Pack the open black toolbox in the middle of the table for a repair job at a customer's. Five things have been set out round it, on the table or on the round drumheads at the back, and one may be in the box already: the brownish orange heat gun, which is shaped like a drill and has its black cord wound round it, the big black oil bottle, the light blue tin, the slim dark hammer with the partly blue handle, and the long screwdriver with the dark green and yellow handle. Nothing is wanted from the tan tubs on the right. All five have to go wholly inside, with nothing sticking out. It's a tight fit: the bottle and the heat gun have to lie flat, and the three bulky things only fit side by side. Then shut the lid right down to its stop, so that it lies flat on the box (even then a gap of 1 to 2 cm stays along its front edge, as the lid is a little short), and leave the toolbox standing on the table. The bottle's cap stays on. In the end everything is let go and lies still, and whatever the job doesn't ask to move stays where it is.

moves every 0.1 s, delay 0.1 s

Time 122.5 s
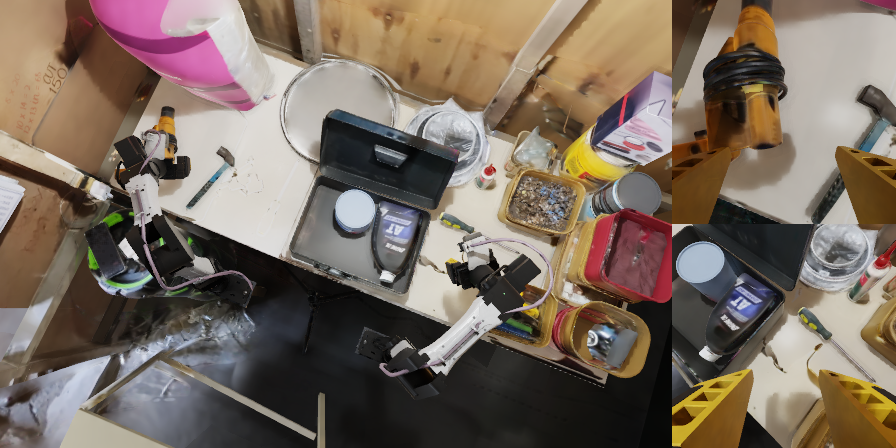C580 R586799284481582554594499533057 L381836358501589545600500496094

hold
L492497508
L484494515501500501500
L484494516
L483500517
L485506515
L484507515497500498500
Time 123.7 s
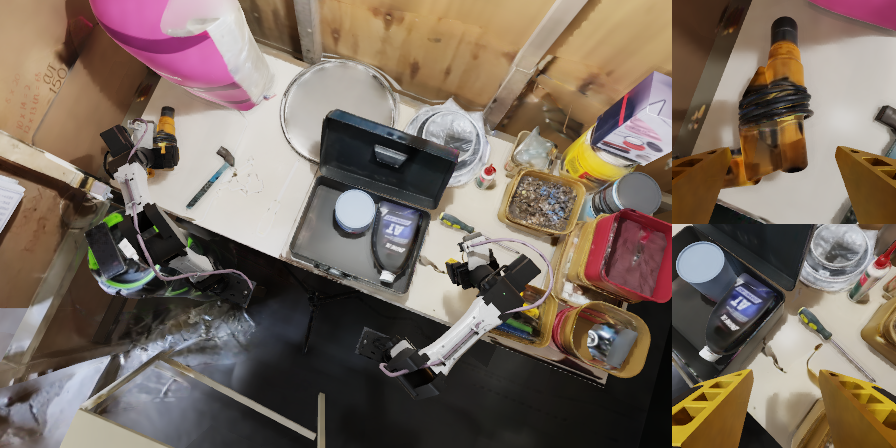C580 R586799284481582554594499533057 L372833366500588548600502496094

L491508509
L491508508
L493508506
L495507505
L497507504
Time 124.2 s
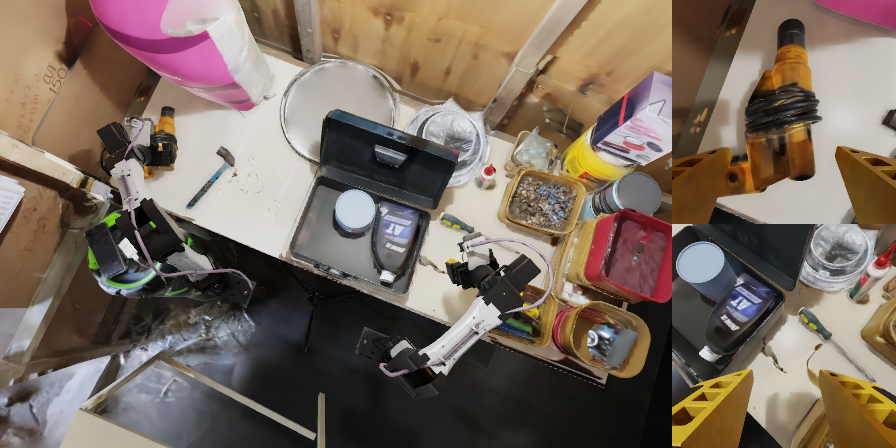C580 R586799284481582554594499533057 L370834368500588547600502496094

L497507504
L497507503
L497507503
L498506502
L498503502
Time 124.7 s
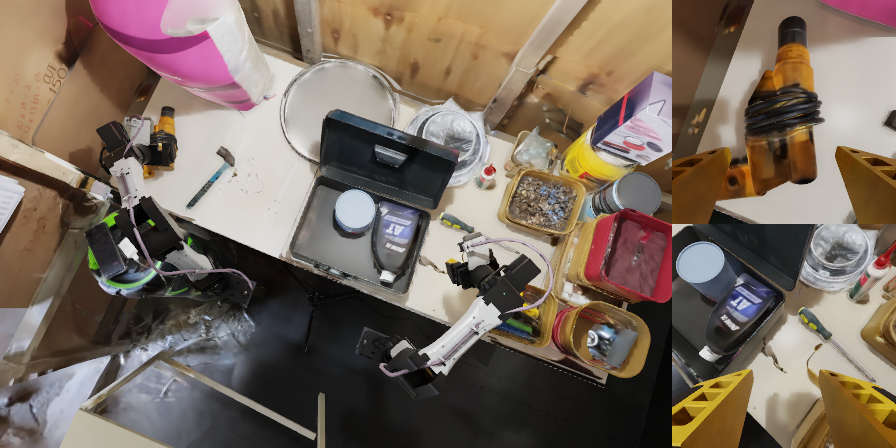C580 R586799284481582554594499533057 L370835368501589546600501496094

hold
hold
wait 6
L503510496498500499500
L505520492497500498500
L505521492497500498500
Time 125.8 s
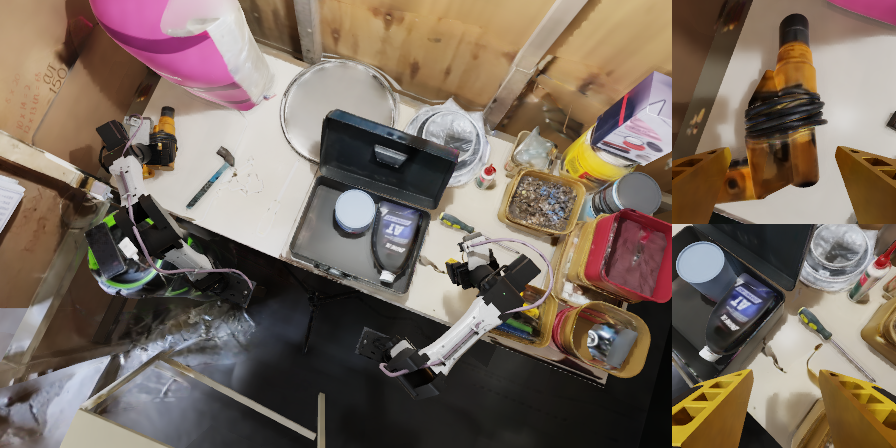C580 R586799284481582554594499533057 L369836369502589545600500496094

L505526492497500498500
L504528493
L505525493
L505524492
L504522493
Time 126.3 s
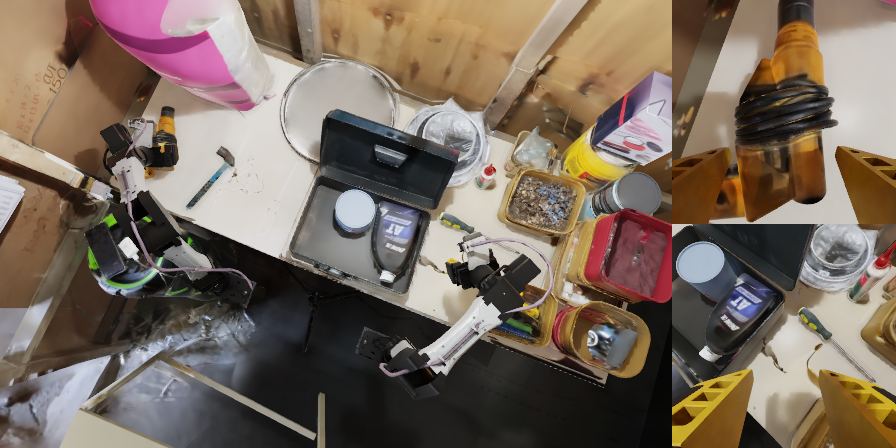C580 R586799284481582554594499533057 L369842369502590544600500496094

L504521494
L505519493
L504517494499500500500
L503516496
L503518496500500500500
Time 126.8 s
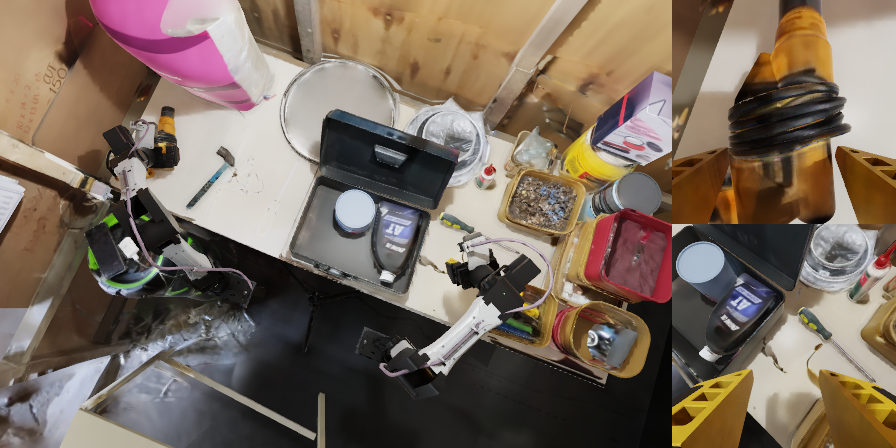C580 R586799284481582554594499533057 L369846369501589545600500496094

L503519496
L503518493
L503516492
L502513491497499501500
L502512491
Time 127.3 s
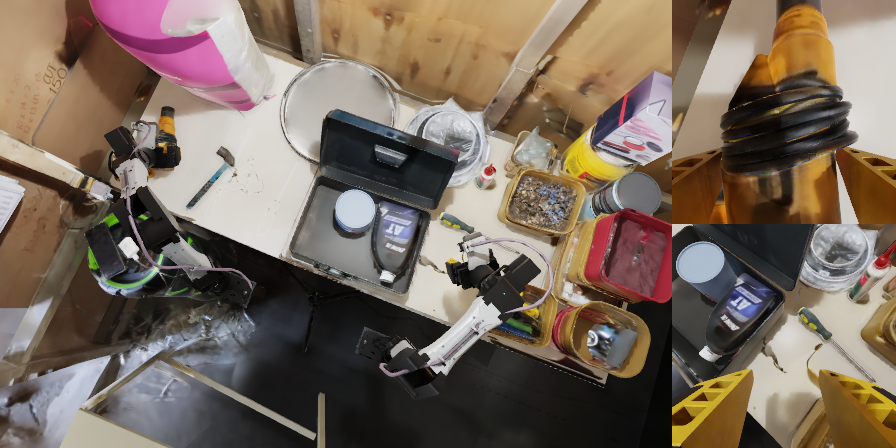C580 R586799284481582554594499533057 L369848371502588548600500495094

L502511491497499501500
L502511491497499501500
L501508493
L500504496
hold
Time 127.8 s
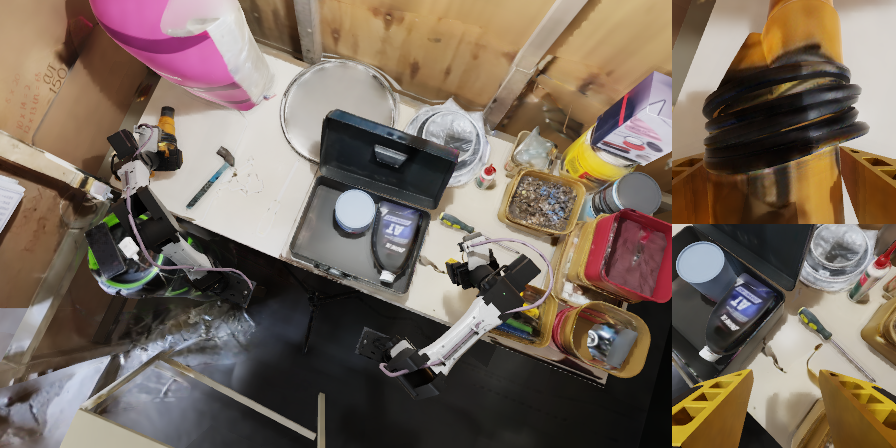C580 R586799284481582554594499533057 L369851368502589546600500496094

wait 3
L501498501
L501498501
hold
hold
L500499500500500500460
L500499500500500500460
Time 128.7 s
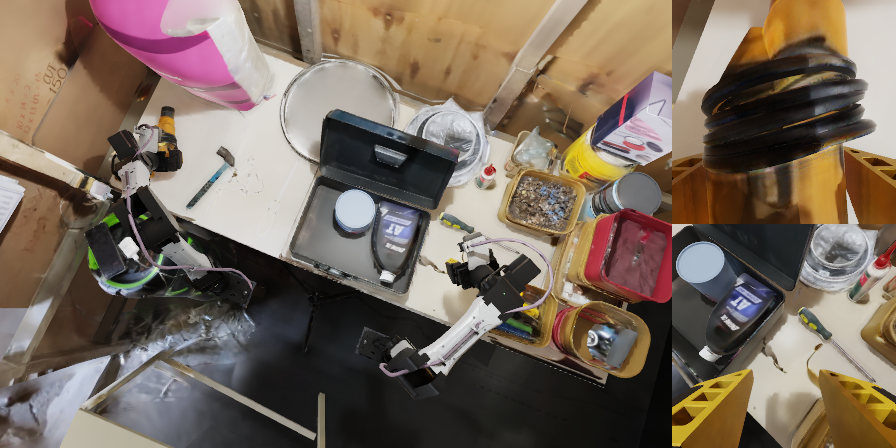C580 R586799284481582554594499533057 L369851368501589545600501496091

L500499500500500500460
L500499500500499500460
L500499500500499500460
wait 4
L497485504502500501490
L494471508505500502490
L494457509505500503490
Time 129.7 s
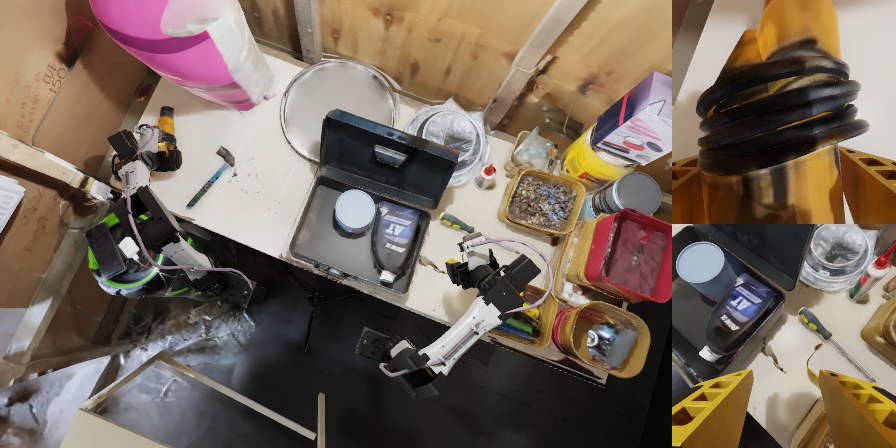C580 R586799284481582554594499533057 L369851368501589545600501496088

L494443511507501504490
L495428512509503505490
L493431518513503506490
L493418523516505507490
L492423527518505508490
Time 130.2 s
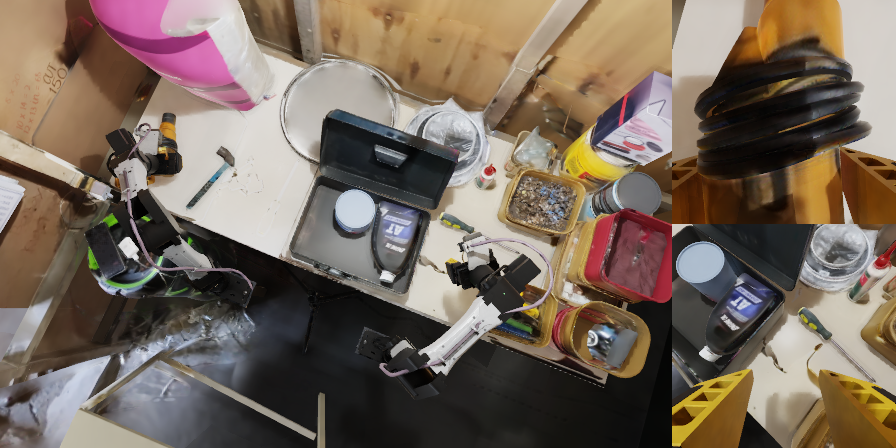C580 R586799284481582554594499533057 L372847362505594534600496497087

L491429527519505508490
L496430521517506506490
L503429512512507503490
L502432514513507504490
L496436523518506506490
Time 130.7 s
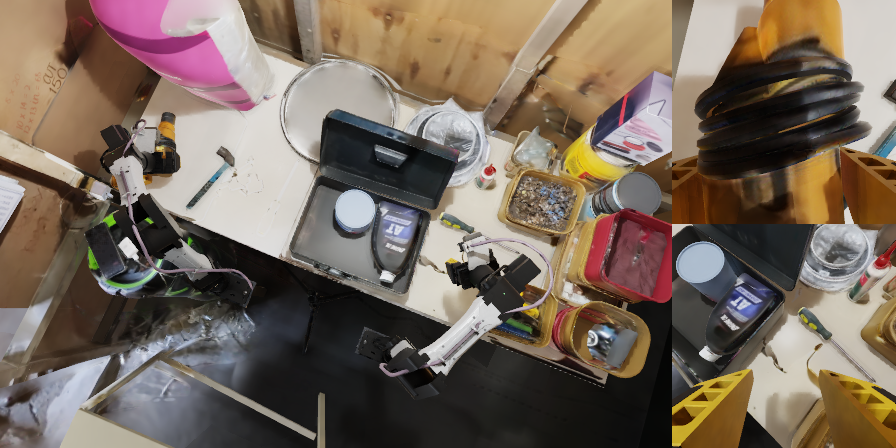C580 R586799284481582554594499533057 L373840359507595530600494496087

L493441528520505507490
L494446525518505506490
L495447524518505506490
L495447525518505506490
L496451523517504505490
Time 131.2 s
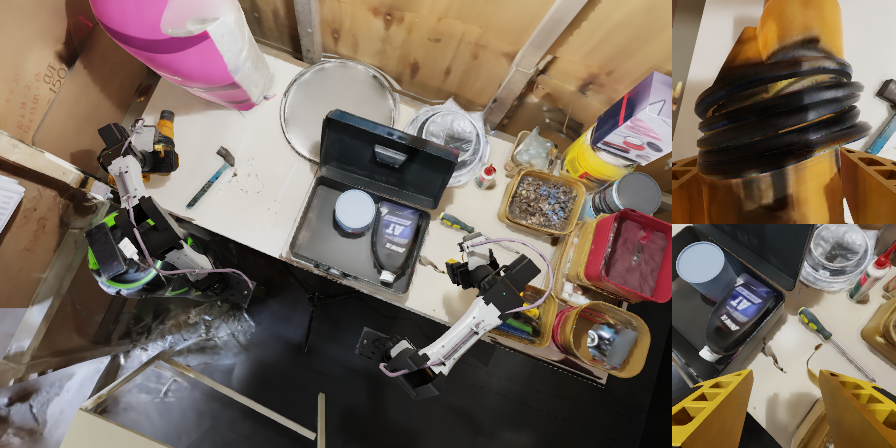C580 R586799284481582554594499533057 L373836360506594532600496494087

L497461518514503503490
L500478511508502501490
L501495504
L500505500
L500506499
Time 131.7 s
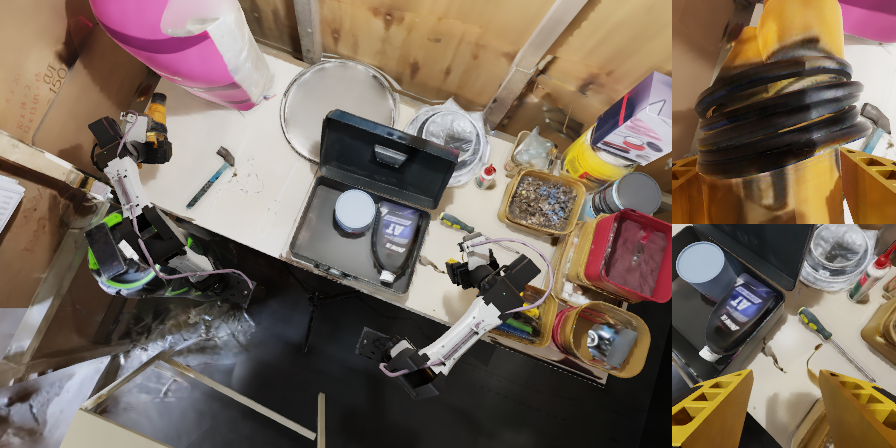C580 R586799284481582554594499533057 L372823366503589546600501491087

L500506499
L500506499
L500506499
L500506499
L500506499
L500506499
L499506499
L509503496499504500490
L518500493500509500490
L531497487500515501490
L542495480501519500490
L545489480502519501490
L547482482504521501490
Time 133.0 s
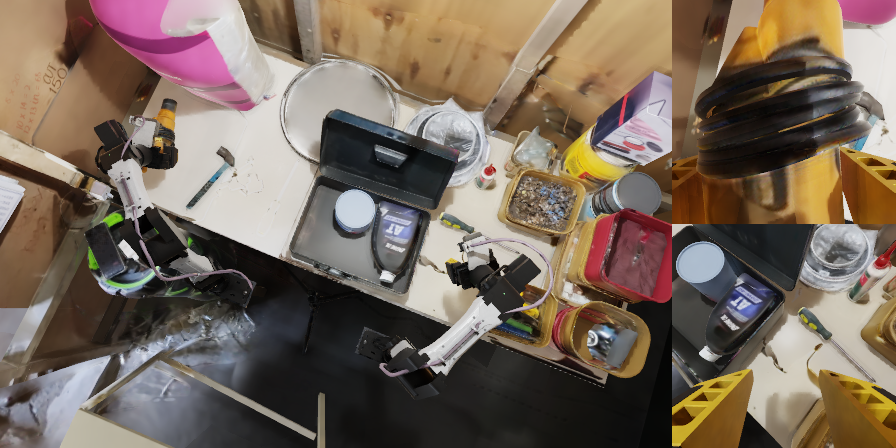C580 R586799284481582554594499533057 L378825362508590543598501480087

L547481481504521501490
L544486480503520500490
L546490478502521499490
L547492477501521499490
L546492477501520499490
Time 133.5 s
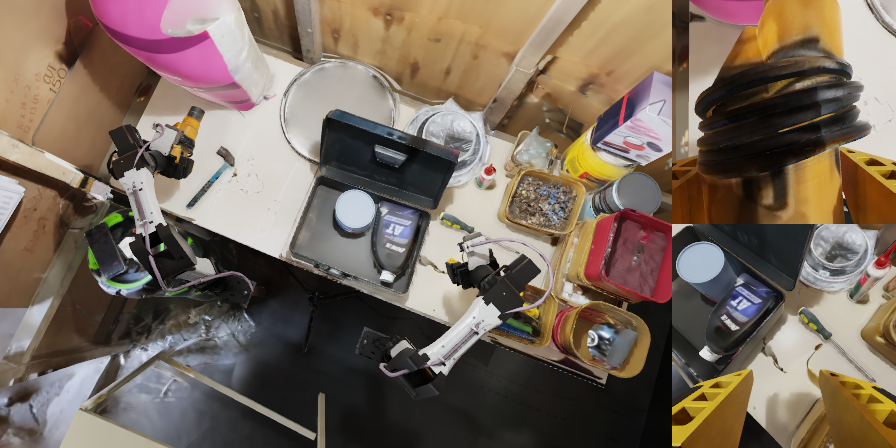C580 R586799284481582554594499533057 L392820356517589542591503458087

L547492477501521499490
L548492477501521498490
L546494476501520498490
L547495475500520497490
L547496474500521497490
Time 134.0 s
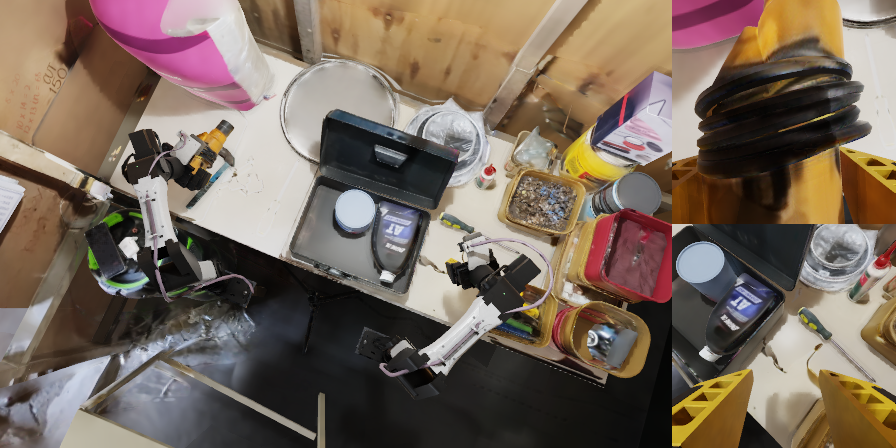C580 R586799284481582554594499533057 L407816349525590537578503438087

L544497474500519497490
L545498473499520496490
L546498472498520496490
L544499473498519496490
L545500472498519496490
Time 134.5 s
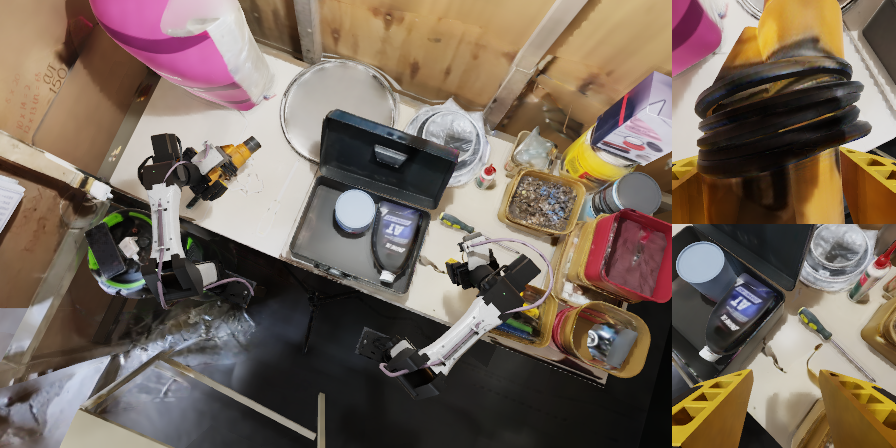C580 R586799284481582554594499533057 L422814341533590529561503421087

L545500470498519496490
L543501470497519496490
L543502469496519496490
L543502469496519496490
L541503469496518496490
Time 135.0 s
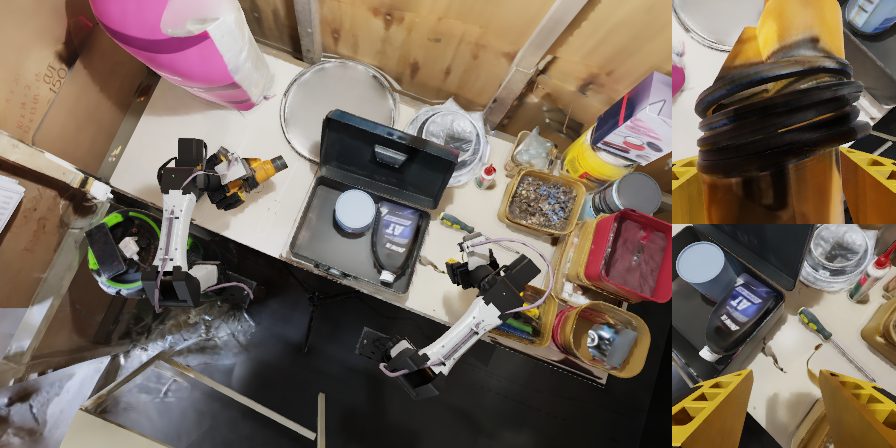C580 R586799284481582554594499533057 L437812334539590520540503409087

L541503467495518496490
L541503466495518497490
L538503467494517497490
L538503467494516497490
L538503468495516497490
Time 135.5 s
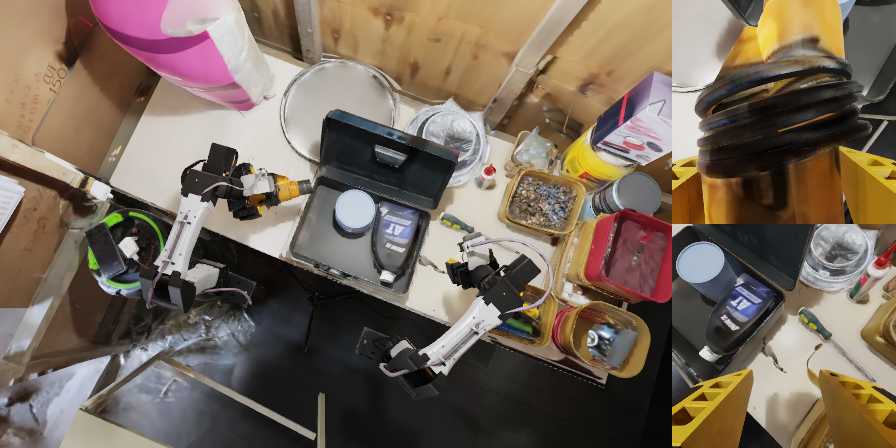C580 R586799284481582554594499533057 L453812325543590509516502401087

L536503471495515498490
L536503473495515498490
L538503475495516498490
L536503479495515498490
L539501481496515498490
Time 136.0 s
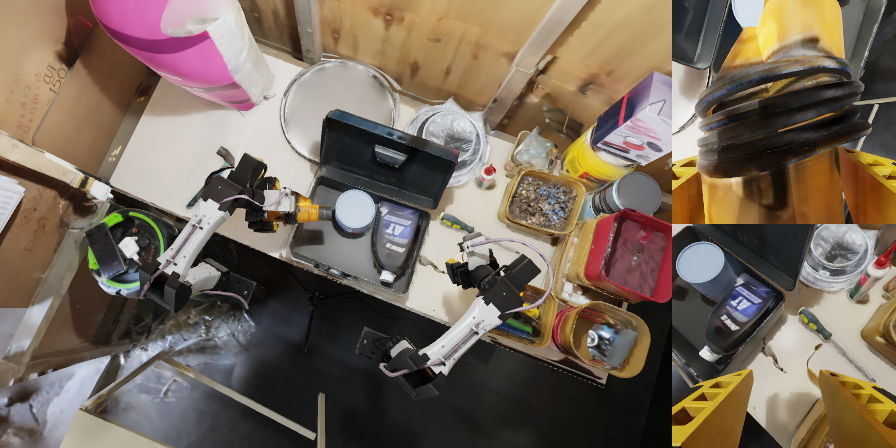C580 R586799284481582554594499533057 L466813314543590497492500400087

L542497481497516497490
L540496482497515497490
L539498479496516498490
L540499477496517498490
L537499478496516498490
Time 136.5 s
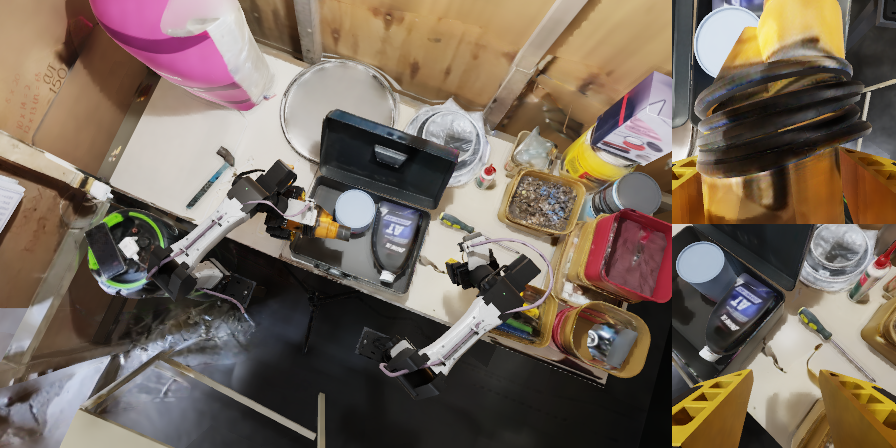C580 R586799284481582554594499533057 L480813308542590487471499404087

L532504478496515499490
L525507480495514499490
L521510481495513500490
L516507485495510500490
L514507490497507498490
